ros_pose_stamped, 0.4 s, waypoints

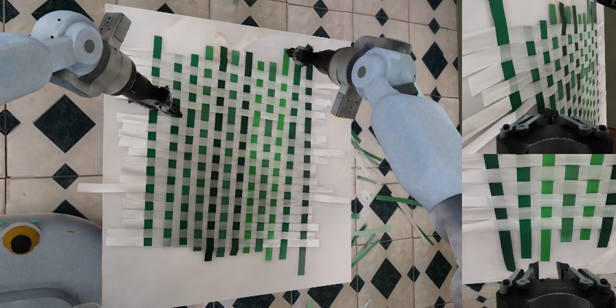R 544 -564 37, 35 -3 -94, 10 99 1, 27. L 400 -302 9, -27 -78 -57, -18 -54 82, 0. Camera 306 -20 849, 1 -43 -90, -1 -90 43
right_pose: {position: {x: 0.5439, y: -0.5637, z: 0.0372}, orientation: {x: 0.050, y: 0.982, z: -0.004, w: 0.180}}
right_gripper: {position: 0.0273}
left_pose: {position: {x: 0.4000, y: -0.3015, z: 0.0091}, orientation: {x: 0.873, y: -0.147, z: -0.079, w: 0.457}}
left_gripper: {position: 0.0000}

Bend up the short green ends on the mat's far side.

right_pose: {position: {x: 0.5399, y: -0.5661, z: 0.0328}, orientation: {x: 0.049, y: 0.984, z: -0.009, w: 0.171}}
right_gripper: {position: 0.0269}
left_pose: {position: {x: 0.4001, y: -0.3015, z: 0.0093}, orientation: {x: 0.873, y: -0.147, z: -0.079, w: 0.458}}
